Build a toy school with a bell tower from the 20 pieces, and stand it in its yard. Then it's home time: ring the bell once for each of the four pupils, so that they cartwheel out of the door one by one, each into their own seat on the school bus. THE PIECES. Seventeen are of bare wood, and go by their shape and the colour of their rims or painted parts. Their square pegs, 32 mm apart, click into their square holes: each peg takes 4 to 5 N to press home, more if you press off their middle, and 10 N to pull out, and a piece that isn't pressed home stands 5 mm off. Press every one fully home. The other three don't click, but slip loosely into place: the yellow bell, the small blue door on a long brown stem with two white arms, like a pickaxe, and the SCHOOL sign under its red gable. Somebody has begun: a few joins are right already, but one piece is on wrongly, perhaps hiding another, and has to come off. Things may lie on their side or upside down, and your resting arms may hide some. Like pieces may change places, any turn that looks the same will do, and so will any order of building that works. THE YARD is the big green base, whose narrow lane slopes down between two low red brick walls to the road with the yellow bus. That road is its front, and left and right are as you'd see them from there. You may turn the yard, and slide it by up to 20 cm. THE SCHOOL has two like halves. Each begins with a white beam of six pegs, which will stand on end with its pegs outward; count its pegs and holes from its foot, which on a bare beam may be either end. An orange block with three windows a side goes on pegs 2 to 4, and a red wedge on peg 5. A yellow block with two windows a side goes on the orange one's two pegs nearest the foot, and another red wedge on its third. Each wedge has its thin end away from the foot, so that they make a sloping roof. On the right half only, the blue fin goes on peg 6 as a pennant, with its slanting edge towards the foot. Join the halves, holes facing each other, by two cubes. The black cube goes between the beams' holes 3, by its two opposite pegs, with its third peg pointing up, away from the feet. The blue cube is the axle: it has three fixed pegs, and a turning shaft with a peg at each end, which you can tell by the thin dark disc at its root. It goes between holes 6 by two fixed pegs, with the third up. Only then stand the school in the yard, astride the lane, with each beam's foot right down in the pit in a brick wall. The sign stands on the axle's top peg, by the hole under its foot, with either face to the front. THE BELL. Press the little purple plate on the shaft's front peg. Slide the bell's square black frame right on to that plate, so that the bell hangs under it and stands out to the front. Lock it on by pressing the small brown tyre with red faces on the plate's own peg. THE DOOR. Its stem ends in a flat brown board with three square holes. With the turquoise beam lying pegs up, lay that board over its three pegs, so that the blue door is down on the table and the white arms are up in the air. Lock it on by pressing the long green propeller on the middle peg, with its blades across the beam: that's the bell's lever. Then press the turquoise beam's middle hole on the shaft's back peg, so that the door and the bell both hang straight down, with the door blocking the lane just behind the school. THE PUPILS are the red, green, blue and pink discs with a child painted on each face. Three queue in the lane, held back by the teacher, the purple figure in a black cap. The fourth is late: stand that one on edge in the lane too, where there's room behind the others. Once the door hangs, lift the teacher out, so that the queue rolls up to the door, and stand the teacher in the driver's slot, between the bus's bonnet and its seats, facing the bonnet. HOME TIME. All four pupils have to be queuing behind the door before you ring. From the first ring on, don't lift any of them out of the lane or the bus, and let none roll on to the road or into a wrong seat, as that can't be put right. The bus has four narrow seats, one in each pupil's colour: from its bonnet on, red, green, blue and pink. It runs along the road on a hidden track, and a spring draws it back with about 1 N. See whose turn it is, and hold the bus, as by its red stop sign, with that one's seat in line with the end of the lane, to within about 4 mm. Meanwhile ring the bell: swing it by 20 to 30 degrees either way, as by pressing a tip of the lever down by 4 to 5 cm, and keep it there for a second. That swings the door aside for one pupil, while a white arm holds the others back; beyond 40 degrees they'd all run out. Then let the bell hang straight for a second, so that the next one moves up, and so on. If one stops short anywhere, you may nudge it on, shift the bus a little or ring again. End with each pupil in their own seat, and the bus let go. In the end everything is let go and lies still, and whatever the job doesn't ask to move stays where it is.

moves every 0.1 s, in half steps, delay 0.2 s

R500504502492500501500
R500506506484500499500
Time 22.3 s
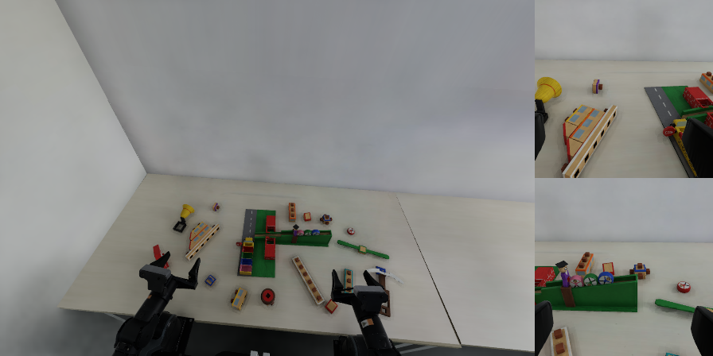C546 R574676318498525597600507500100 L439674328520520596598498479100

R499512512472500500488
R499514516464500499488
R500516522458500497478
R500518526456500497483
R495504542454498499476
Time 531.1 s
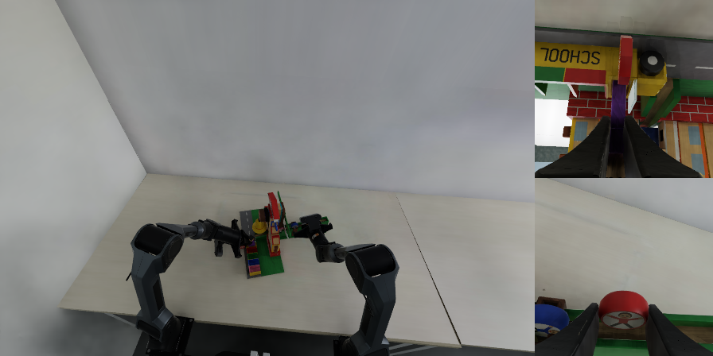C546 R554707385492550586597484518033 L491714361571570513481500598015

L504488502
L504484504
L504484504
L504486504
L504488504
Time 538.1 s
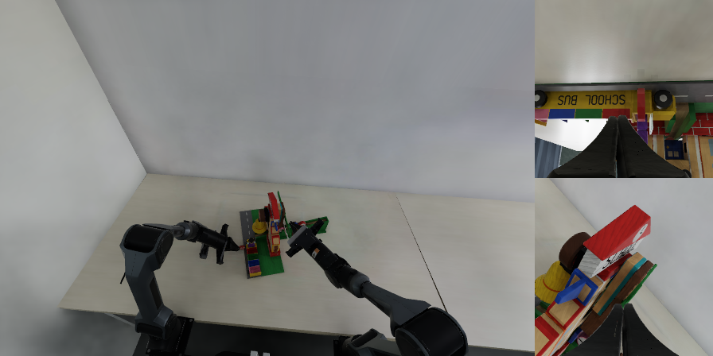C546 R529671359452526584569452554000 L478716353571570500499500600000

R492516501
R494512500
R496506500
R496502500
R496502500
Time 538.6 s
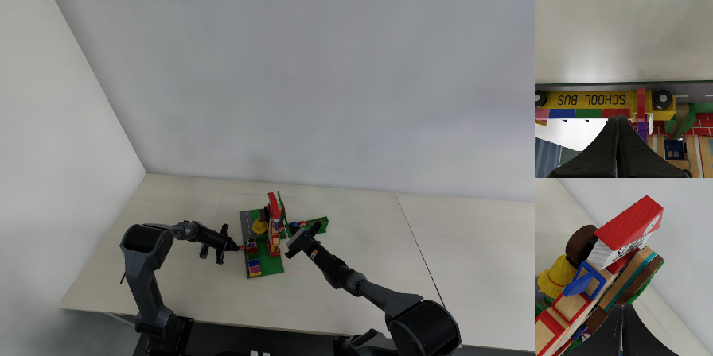C546 R528674359452527583568452555000 L478716353571570500499500600000

R496502500
hold
hold
hold
hold
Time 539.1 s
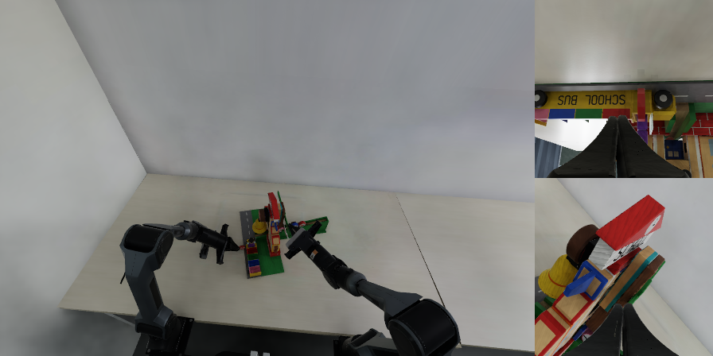C546 R528674359452527583568452555000 L478716353571570500499500600000

hold
L512514499
L526530498
L530534502
L529530508
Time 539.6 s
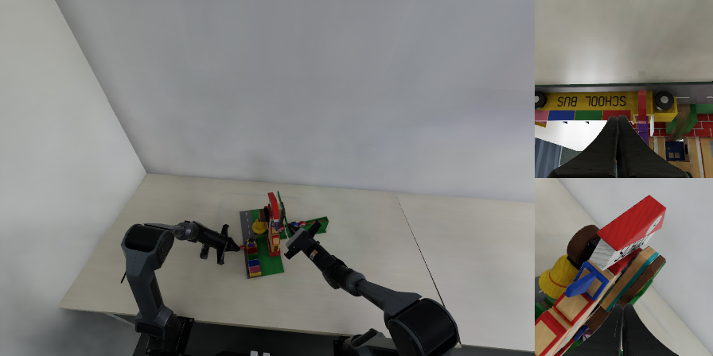C546 R528674359452527583568452555000 L480718353571570500500500600000

L515516513
L505504520
L498496534
L495494544
L492494555
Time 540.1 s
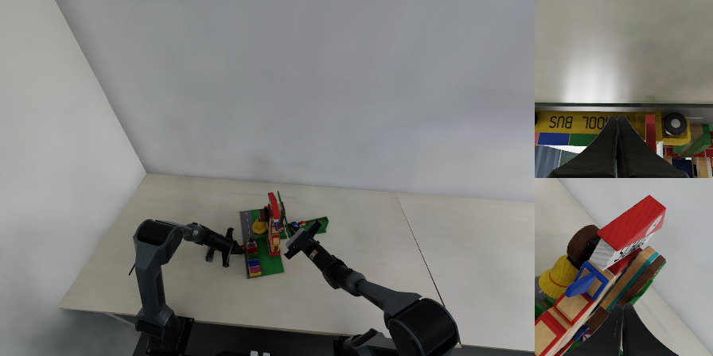C546 R528674359452527583568452555000 L483723354571571499500501600000

L488492563
L487492573
L486490581
L484490587
L482488589
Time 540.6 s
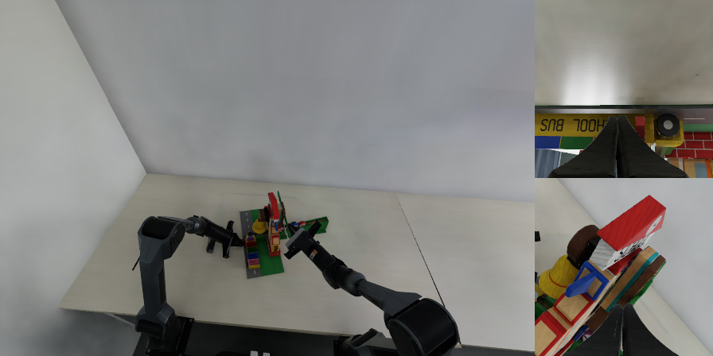C546 R528674359452527583568452555000 L481723365571571499501501600000

L480488590
L482488583
L486488563
L488488553
L487488549
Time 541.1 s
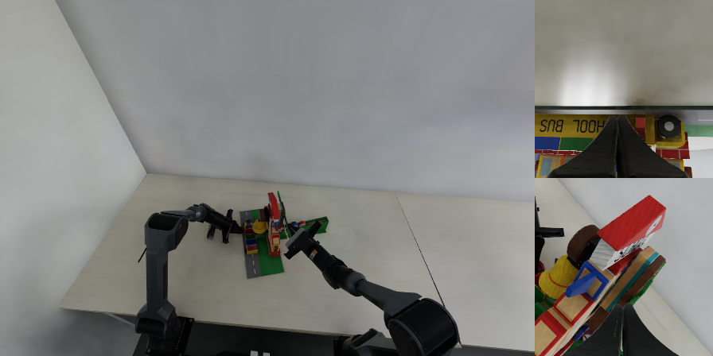C546 R528674359452527583568452555000 L479724380571570499501501600000

L487488547
L489488539
L490488535
L490488531
L490488531
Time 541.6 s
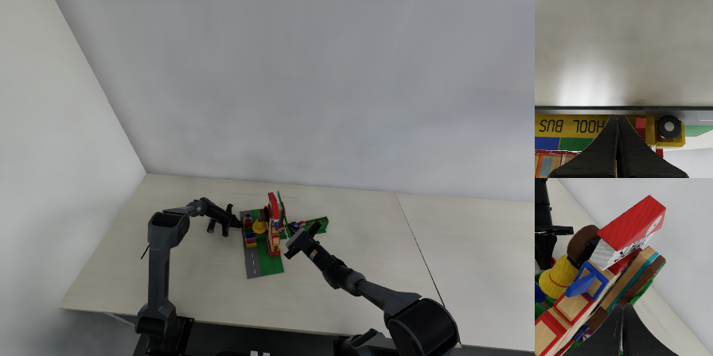C546 R528674359452527583568452555000 L478724386571570498501501600000

L490488531
L492488527
L492488525
L492488525
L491488521
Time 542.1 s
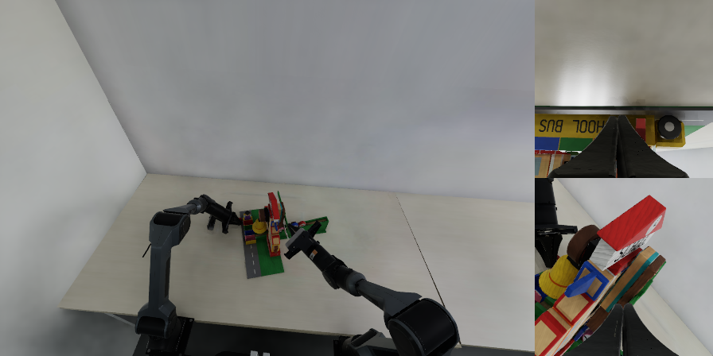C546 R528674359452527583568452555000 L477724390571570498501501600000

L493488517
L493488513
L493488513
L493488513
L493488513
L493488513
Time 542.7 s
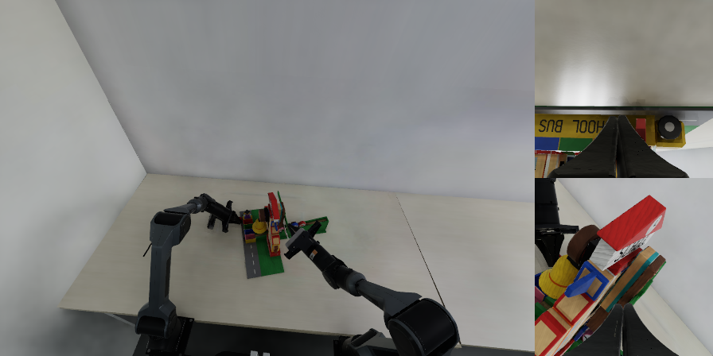C546 R528674359452527583568452555000 L477724391571570498501502600000

L495492508
L498494504
L500496502
hold
hold
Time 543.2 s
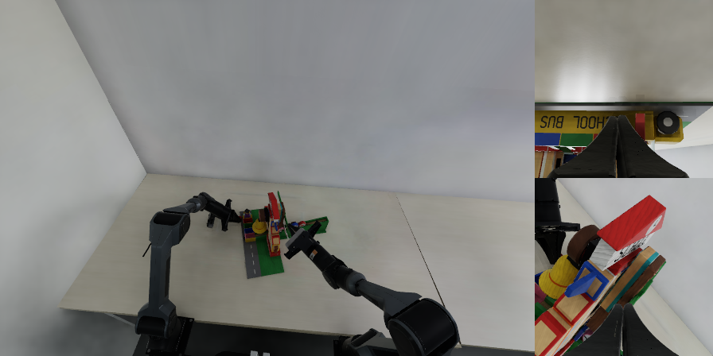C546 R528674359452527583568452555000 L476723392571570499500501600000

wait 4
R500508500 L498498502
R498518500502500500500 L498498504
R498530498 L500498504
R500540498
R502540498
R502536500
R502530500
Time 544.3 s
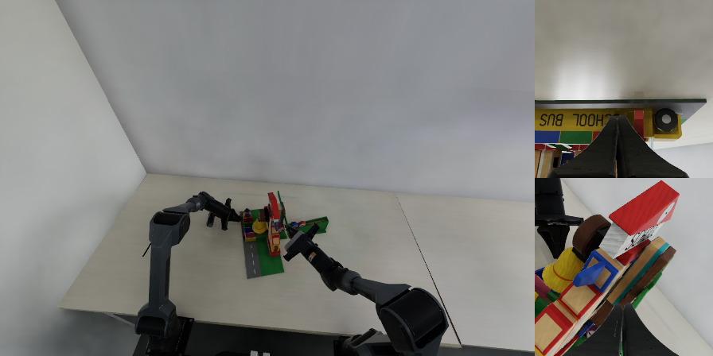C546 R527680359452526583568452555000 L476722393571570500500500600000

R502526498
R502522498
R502522498
R502522498
R502522496
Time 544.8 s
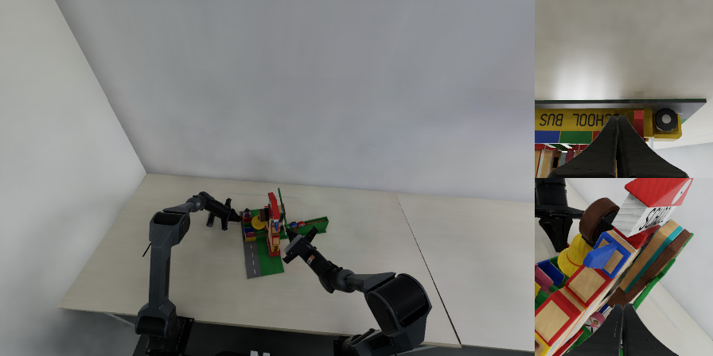C546 R527685359451525584568451554000 L476722393571570500500500600000

R502522496
R502518496
R502512496
R504510496
R504510496
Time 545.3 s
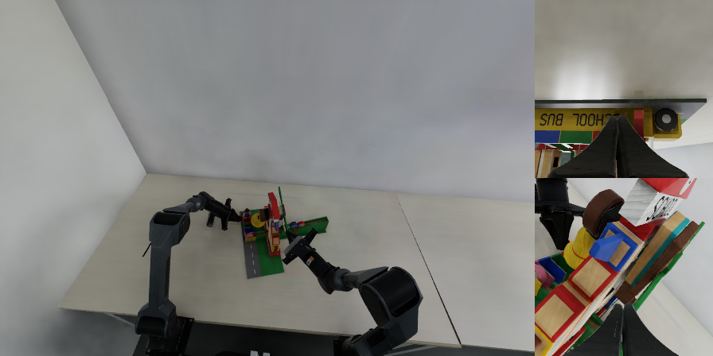C546 R527687359451525584568451554000 L476722393571570500500500600000

R504508496
R502508496
R502508496
R502506498
R502506498
R502504500
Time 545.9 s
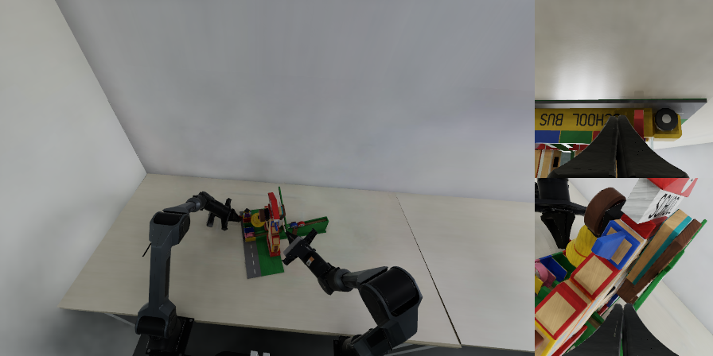C546 R527687359451525584568451555000 L476722393571570500500500600000

hold
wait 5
R500494500 L502500494
R502486500 L503498486
R502472500 L506500468
R500456502 L509500455
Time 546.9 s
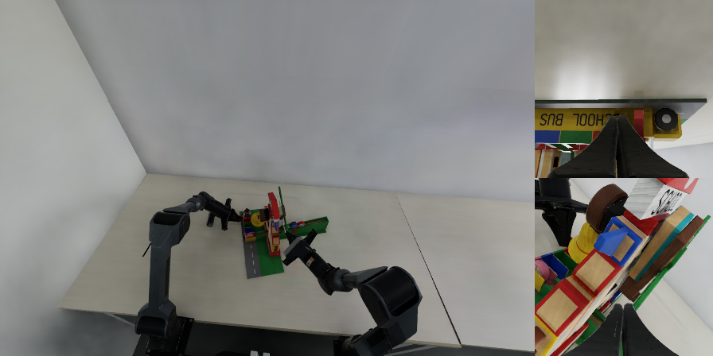C546 R527688358452527583568451555000 L476722392571570500500501600000

R498460504 L508498465
R496458506 L508498469
R498458506 L506498472
R498458506 L506498472
R496462506 L506498477
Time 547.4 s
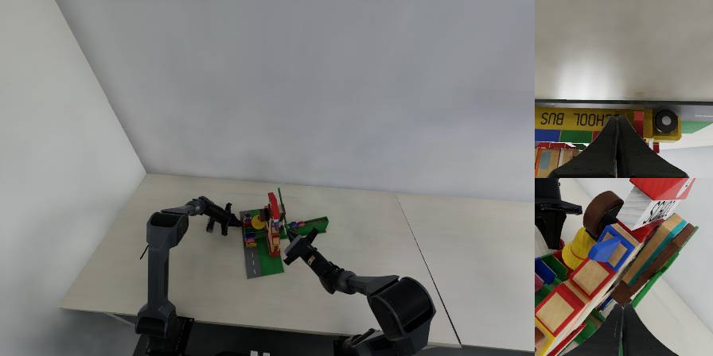C546 R528684358452529583567451556000 L477722385572570499500502600000

R498462506504500504500 L505498482
R498460506504500504500 L503498486
R496458506506500504500 L503498488
R498460506506500504500 L503498490
R498462506506498504500 L502498494
